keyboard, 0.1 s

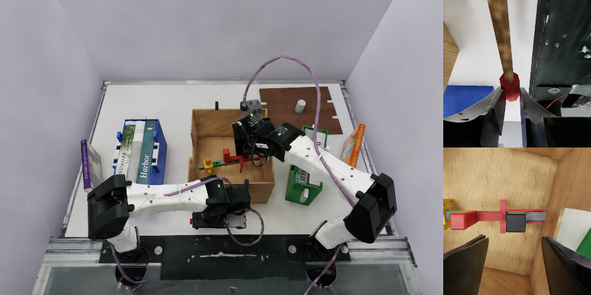R 96 756 464, -14 75 65, 98 -1 21, 59. L -76 861 239, -12 99 3, 0 3 -100, 19. Camera 944, 0 86 51, 100 0 0

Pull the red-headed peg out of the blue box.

L> d4 f8 w1 x19
